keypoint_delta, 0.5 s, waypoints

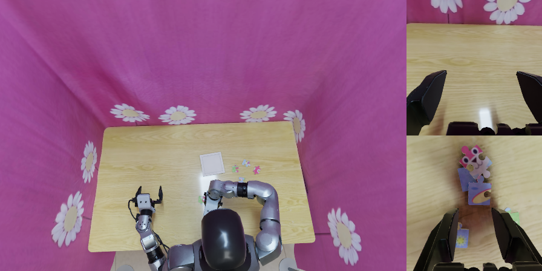R 25 1118 129, -10 94 -31, -96 -1 27, 37. L -242 1051 197, 1 31 95, 100 -2 0, 82. Camera 1151, -1 92 39, 100 1 0

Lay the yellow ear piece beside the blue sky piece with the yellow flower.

R499515514481480461491481460 L500500500500500501500500500
